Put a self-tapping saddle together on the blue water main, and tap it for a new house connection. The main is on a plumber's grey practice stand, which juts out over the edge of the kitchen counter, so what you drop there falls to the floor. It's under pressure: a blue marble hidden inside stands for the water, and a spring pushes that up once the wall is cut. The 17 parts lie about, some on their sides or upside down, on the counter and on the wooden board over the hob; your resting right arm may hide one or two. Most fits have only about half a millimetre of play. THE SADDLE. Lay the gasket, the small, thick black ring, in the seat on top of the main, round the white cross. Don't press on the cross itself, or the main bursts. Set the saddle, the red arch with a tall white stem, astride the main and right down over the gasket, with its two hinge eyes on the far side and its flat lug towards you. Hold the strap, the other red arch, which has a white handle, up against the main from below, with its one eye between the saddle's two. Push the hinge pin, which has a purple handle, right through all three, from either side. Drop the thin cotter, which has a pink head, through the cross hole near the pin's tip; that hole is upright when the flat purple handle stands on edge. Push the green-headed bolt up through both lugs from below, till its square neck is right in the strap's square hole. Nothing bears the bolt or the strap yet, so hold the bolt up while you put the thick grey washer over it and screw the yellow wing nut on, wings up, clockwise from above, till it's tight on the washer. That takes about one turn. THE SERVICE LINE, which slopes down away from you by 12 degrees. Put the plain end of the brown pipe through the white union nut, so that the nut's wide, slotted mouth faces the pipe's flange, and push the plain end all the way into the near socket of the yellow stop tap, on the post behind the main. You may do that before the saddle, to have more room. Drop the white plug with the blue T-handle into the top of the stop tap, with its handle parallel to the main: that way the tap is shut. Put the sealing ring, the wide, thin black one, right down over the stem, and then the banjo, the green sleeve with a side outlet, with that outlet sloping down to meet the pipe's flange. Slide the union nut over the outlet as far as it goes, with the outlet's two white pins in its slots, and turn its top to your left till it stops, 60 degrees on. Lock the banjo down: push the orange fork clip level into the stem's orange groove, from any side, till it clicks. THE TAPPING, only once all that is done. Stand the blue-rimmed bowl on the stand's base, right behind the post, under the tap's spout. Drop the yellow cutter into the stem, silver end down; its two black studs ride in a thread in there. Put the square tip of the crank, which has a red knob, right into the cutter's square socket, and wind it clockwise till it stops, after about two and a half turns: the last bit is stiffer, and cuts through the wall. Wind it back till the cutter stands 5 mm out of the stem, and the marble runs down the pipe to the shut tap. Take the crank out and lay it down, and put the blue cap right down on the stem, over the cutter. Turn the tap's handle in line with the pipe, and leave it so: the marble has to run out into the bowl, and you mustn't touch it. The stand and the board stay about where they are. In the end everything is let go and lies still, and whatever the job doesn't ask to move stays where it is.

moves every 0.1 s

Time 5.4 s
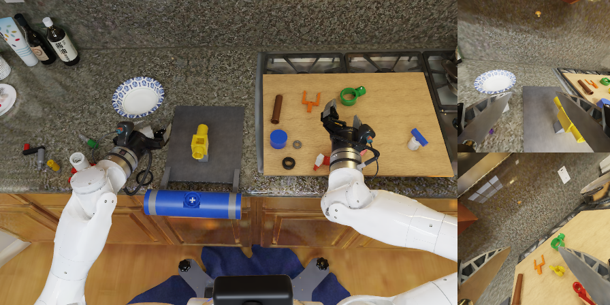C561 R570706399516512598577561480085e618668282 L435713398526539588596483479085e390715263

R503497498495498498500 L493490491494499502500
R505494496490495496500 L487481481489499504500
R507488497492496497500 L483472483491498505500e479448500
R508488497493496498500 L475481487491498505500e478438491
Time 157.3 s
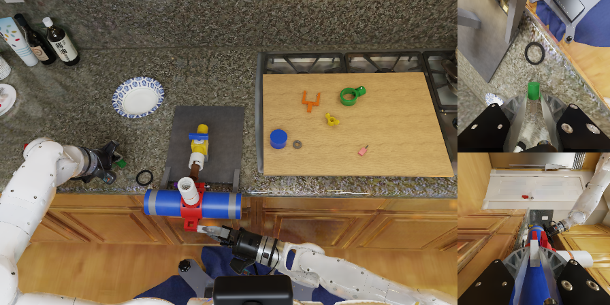C561 R468743324406499533500400499014e608727265 L400742379516587546431543442024e389652266

L501495483515511504490
L501495483515510505490
L500498481514510505490
L496499479513510505490
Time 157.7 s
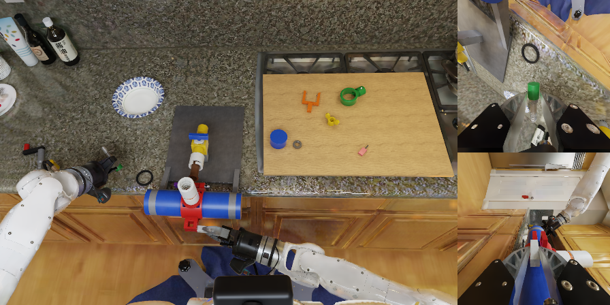C561 R468743324406499533500400499014e608727265 L399738374517576563420548465024e387655249

L495501479513509505490
L495500480513509506490
L495499480513510506490
L494498481514510505490
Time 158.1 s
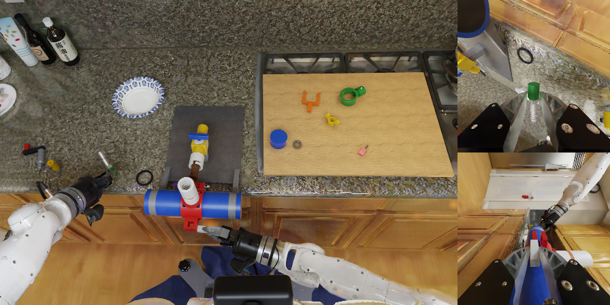C561 R468743324406499533500400499014e608727265 L397736368521563575411545488024e391649239

L494498481514509505490
L493498481513509506490
L494497482514509506490
L492496483514509505490
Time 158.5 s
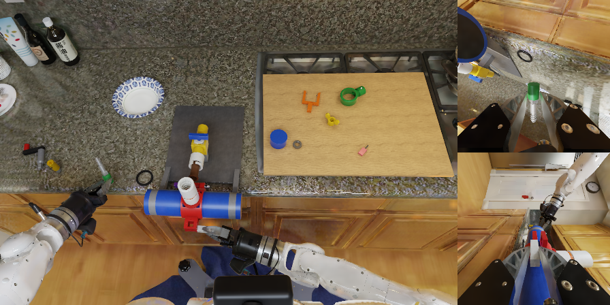C561 R468743324406499533500400499014e608727265 L396733361529548583408537511024e393648235

L491497482514509505490
L490497483514508506490
L491498482514509506490
L493498482514509506490
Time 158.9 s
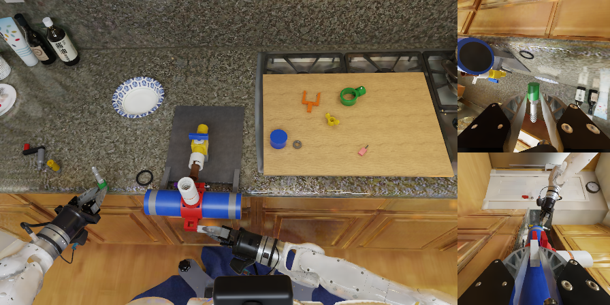C561 R468743324406499533500400499014e608727265 L395731354538532587408524531024e391652234

L492499482513509507490
L495501481513510507490
L495501481513510507490
L499506479512511507490
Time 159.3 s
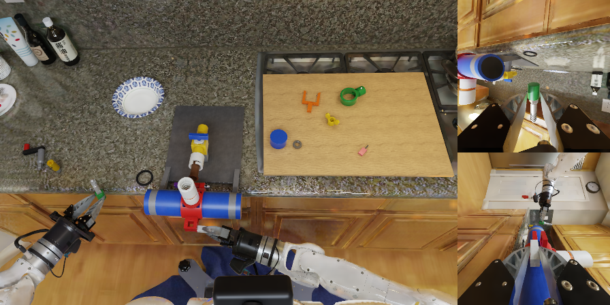C561 R468743324406499533500400499014e608727265 L395730346550518585413507549024e388658236

L501508478512511508490
L510513477509512505490
L517516477506512503490
L513512485504507502490e497516497
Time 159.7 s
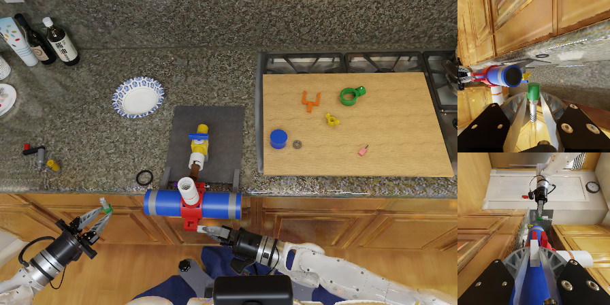C561 R468743324406499533500400499014e608727265 L401735337563512577423495564024e385665239

L514511488502506500490e498514495
L521512486502508499490
L523514485501509499490
L523514486500508498490
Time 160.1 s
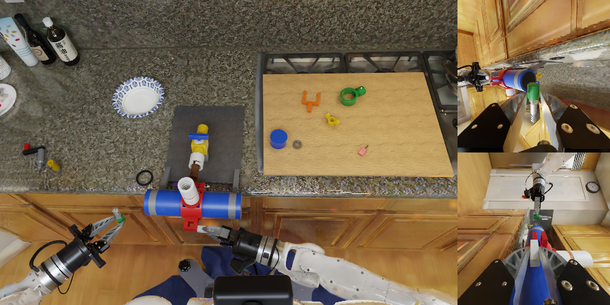C561 R468743324406499533500400499014e608727265 L410739332572509569431494572024e384671239

L526515486500508497490
L529516484500509497490e497515505
L516509491500505498490e499512498
L515509492499505498490
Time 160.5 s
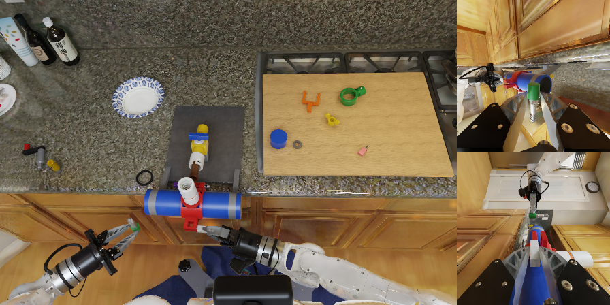C561 R468743324406499533500400499014e608727265 L420744327579507561439496579024e383675241

L523513488499507498490
L531516485499509497490
L519510491499506497490
L519510491499506497490
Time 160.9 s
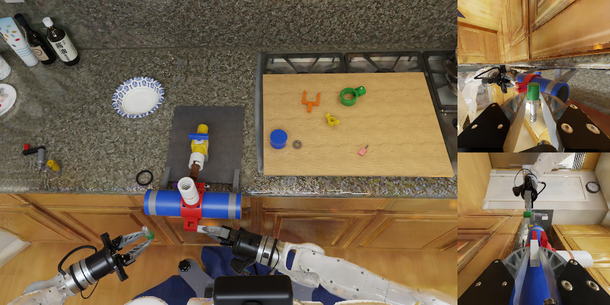C561 R468743324406499533500400499014e608727265 L430749322585504552448499585024e382680244

L524514488499507497490
L530516485499509496490
L519512489499506498490
L520514494499505498490
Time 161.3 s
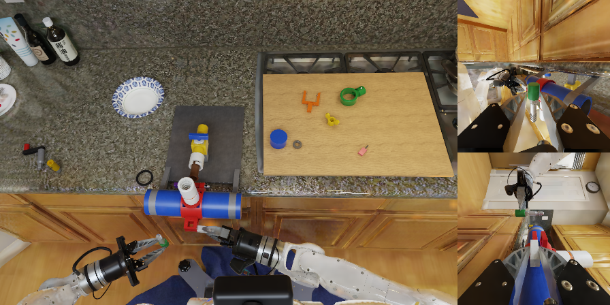C561 R468743324406499533500400499014e608727265 L440754318590501543457501590024e382687245

L526517497499505498490
L521514497498504498490
L517514502498502498490e504523493
L517516510e508536482
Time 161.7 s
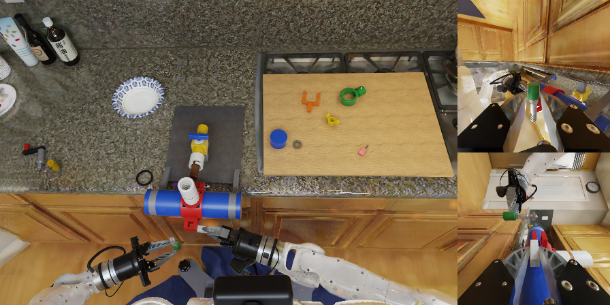C561 R468743324406499533500400499014e608727265 L448760318593500538462503593024e383695246

L518514517
L515511518
L509507512
L509503508e507517492
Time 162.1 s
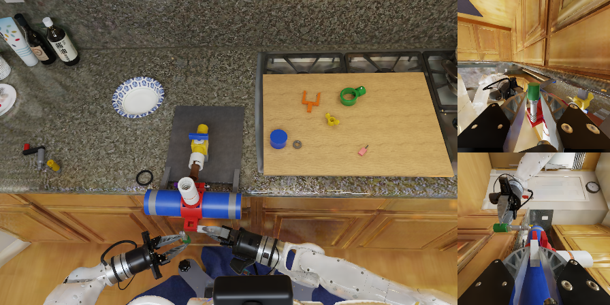C561 R468743324406499533500400499014e608727265 L454764323593500538462503593024e386705242

L510502507e507515491
L509498509
L505498506
L505498504
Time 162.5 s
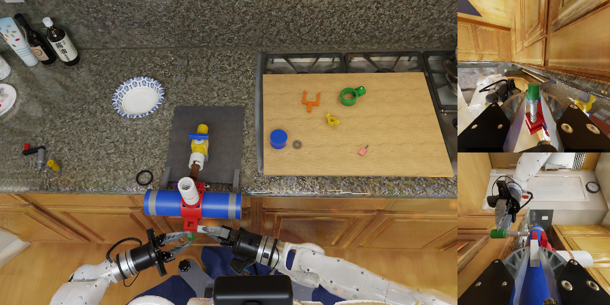C561 R468743324406499533500400499014e608727265 L457764325592499538462502592024e388709240

L506498502e504507495
L507497502e505508493
L506496504
L506497504
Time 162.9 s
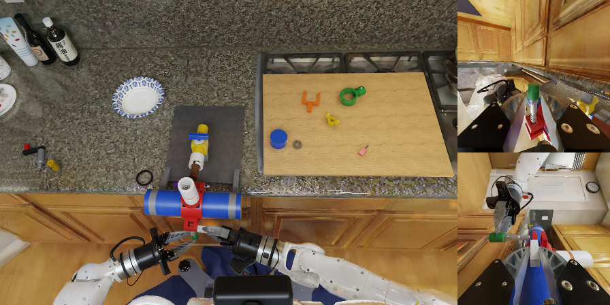C561 R468743324406499533500400499014e608727265 L460763326592500538462503592024e389710239

L504498503
L502498502
hold
Le502504497
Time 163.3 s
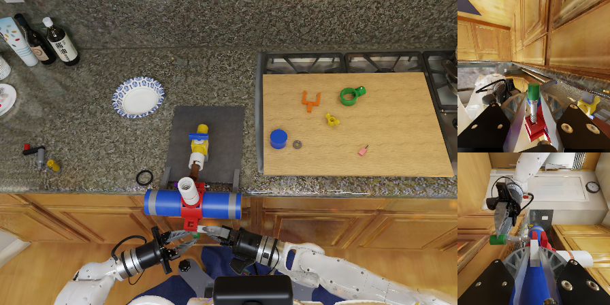C561 R468743324406499533500400499014e608727265 L461763326592499538462503592024e389710239

Le502504497
hold
hold
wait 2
L501499500500497501490
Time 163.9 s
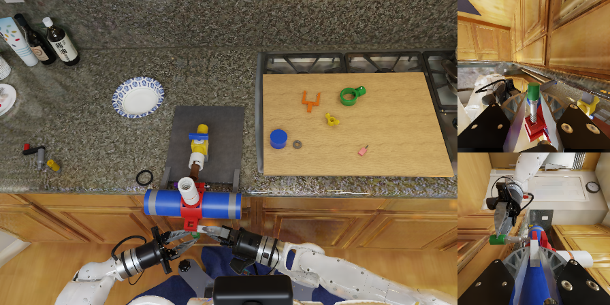C561 R468743324406499533500400499014e608727265 L461763327592500539461503592024e389711238

L502497501501494502490
L502493500501496501490
L501490500
L499490501e502499492
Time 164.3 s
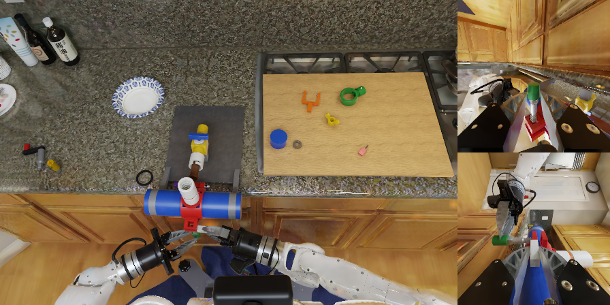C561 R468743324406499533501400499014e608727265 L461761327590501543457502590024e388707235

L500490501e503501491
L500489501
L500490501
L500490501
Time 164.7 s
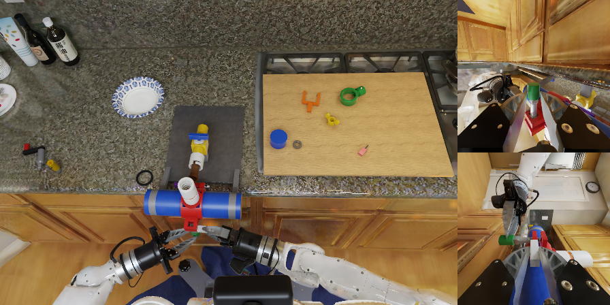C561 R468743324406499533501400499014e608727265 L461757327590501543457502590024e389706233

L500490501
L500490500
L500491500
L500494501e502500496
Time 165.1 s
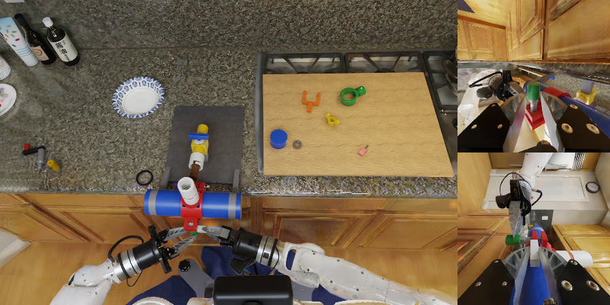C561 R468743324406499533501400499014e608727265 L461754327590501544456502590024e388704232

L500498501e502503497
hold
hold
L500496501
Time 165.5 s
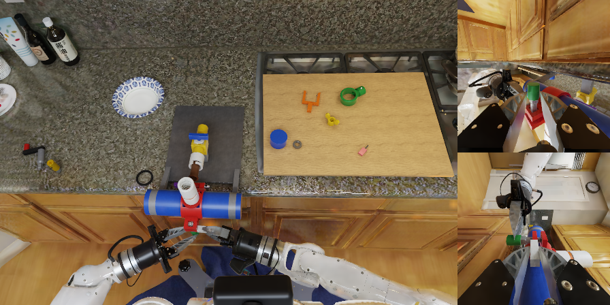C561 R468743324406499533501400499014e608727265 L461753327590501543457502590024e389704231

L500493501
L500492501
L500492501
L500492501
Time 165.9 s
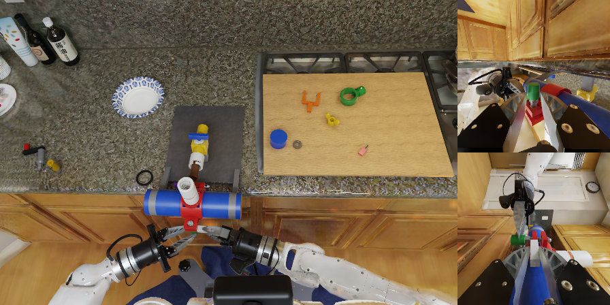C561 R468743324406499533501400499014e608727265 L461751327590501543457502590024e389703230

L500491501
L501491501
L501491501
L501491501
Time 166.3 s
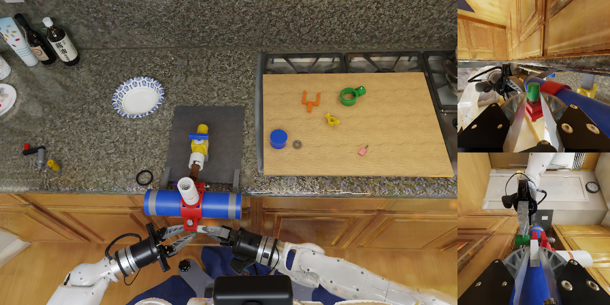C561 R468742324406499533501400499014e608727265 L461749327590501543456502590024e389702229

L501490502
L501491502
L501492502
L501492502
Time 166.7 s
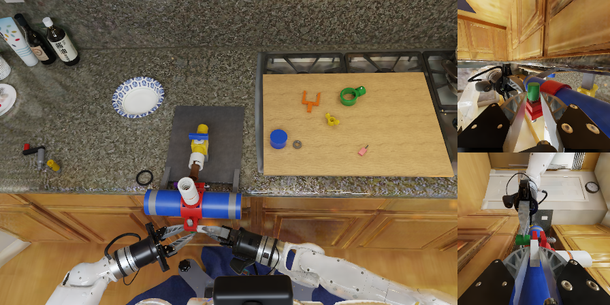C561 R468742324406499533501400499014e608727265 L461748327590502543457502590024e389701228

L501493502
L501494502
L501495502
L501495502
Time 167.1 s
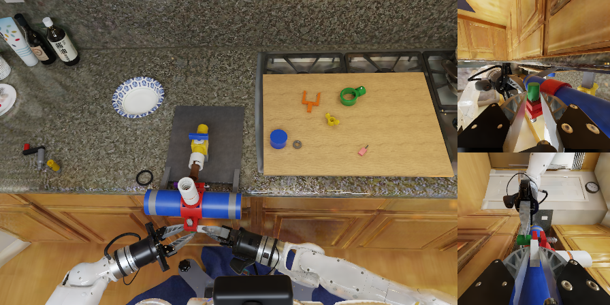C561 R468742324406499533501400499014e608727265 L461747327590501543457502590024e389701228

L501496501
L501496501
L501497501
L501497501
L501497501
L501497501
L501497501
L501497501
L501497501
L501497501
L501498501
L501498501
R500500500500500500514 L501498501
R500500500500500500514 L501498501
R500500500500500500512 L501498501
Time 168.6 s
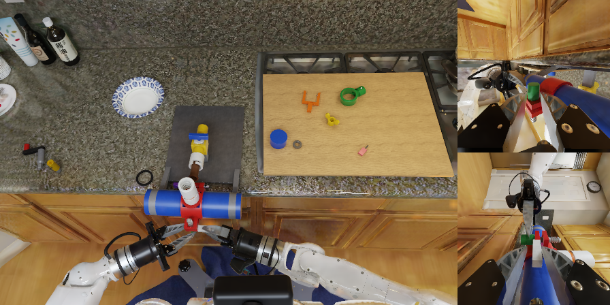C561 R468743324406500533500400499026e608727265 L461747327590501543457501590024e389701228

R500497499
R500497499
R500497499
R500497499
R500497499
R500497500
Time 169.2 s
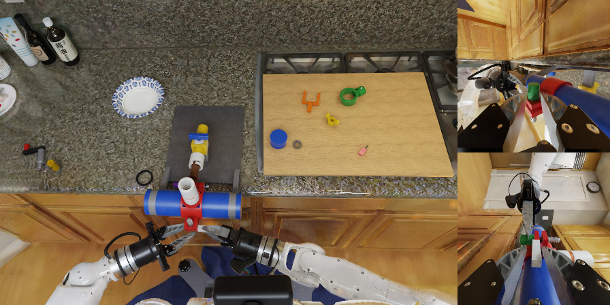C561 R468743324406500533500400499027e608726265 L461747327590501543457501590024e389701228

R505498498
R510499496
R513500496
R513500496
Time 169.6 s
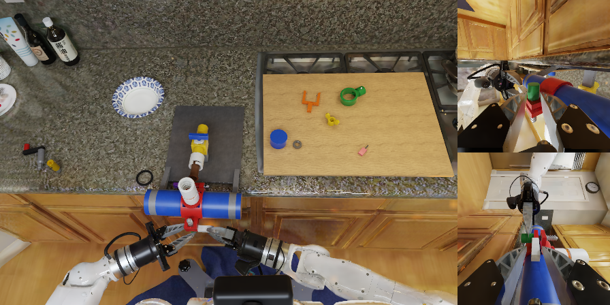C561 R472743323406499533500400499027e611723264 L461747327590501543457501590024e389701228

R511499497
R508499497
R507499498
R507499498
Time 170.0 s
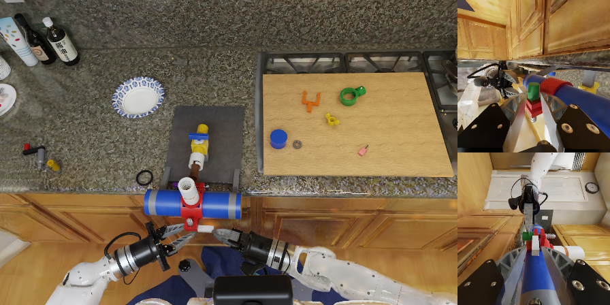C561 R475743322406500533500400499027e613720262 L461747327590501543457501590024e389701228

R508499498
R507499498
R504500499
hold
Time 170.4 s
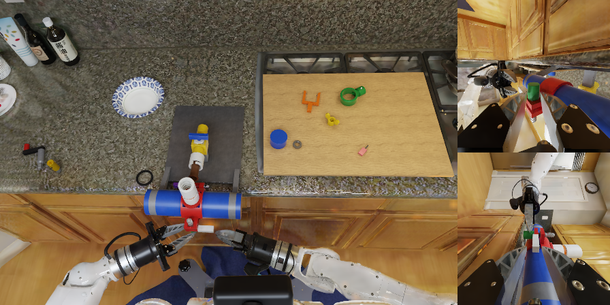C561 R478743321406500533500400499027e615718262 L461747327590501543457501590024e389701228

hold
hold
hold
R513494495501498496517
R527489490503496492517
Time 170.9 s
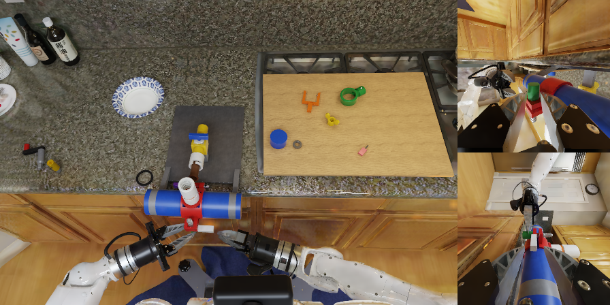C561 R481741319405502531497400498038e617713261 L461747327590501543457501590024e389701228

R534489489504496490510
R523493494503498493500
R522492493503497493500
R528489491503496491500
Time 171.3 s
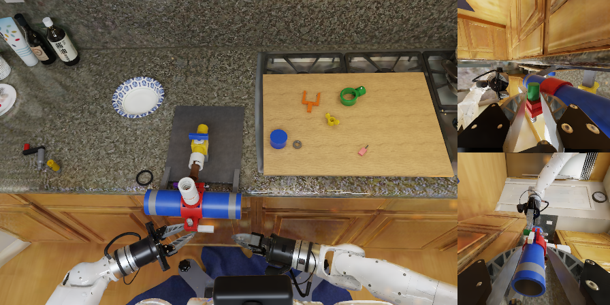C561 R491738316404511527487401494043e623695259 L461747327590501543457502590024e389701228

R534488491504496489500
R522493494503498493500
R522492499503498492500
R528488501503496490500
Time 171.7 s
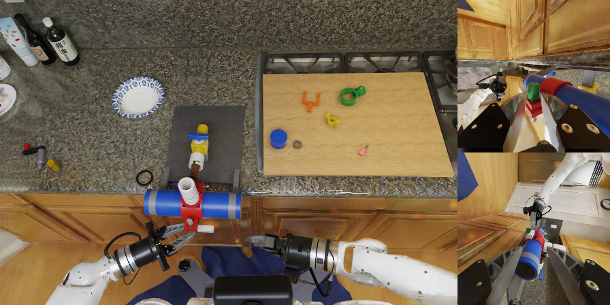C561 R502733313405521523476404489043e624674257 L461747327590501543457502590024e389701228

R529488503504496489500
R527487510505496489500
R527484515505496488500
R525486518505497489500e489471492
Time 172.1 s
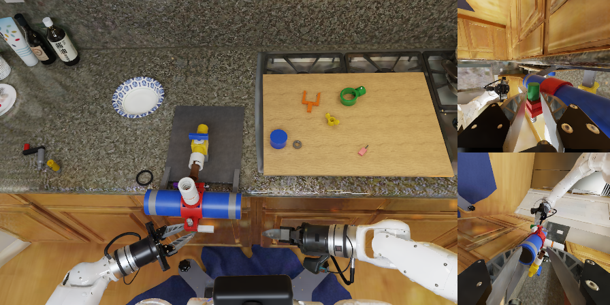C561 R512728317408534518463409482043e621658252 L461747327590501543457502590024e389701228

R522487521505497490500e492480497
R521486524504496489500
R520486526504497490500
R518484529505497491500
